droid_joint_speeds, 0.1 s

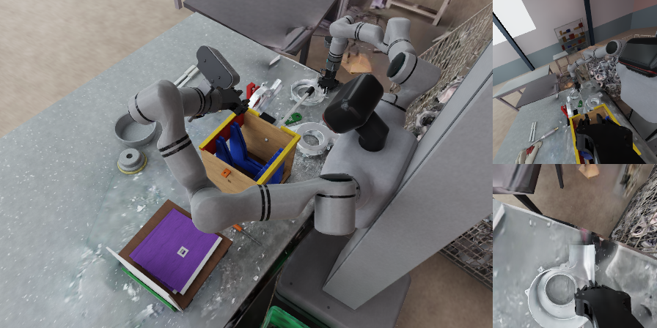R joints 25 66 -112 -48 -100 -76 -125, 288 -511 39, 0 0 -100, -96 -29 0, 5. L joints -64 -56 86 63 53 104 -112, 327 90 474, -3 -80 -60, -92 26 -30, 26. Camera -27 595 1090, 31 -46 -83, -83 -56 0

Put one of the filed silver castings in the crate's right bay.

[0.21, -0.35, 0.04, -0.12, 0.18, -0.61, 0.78, 1.00, 0.00, 0.00, 0.00, 0.00, 0.00, 0.00, 0.00, 0.60]
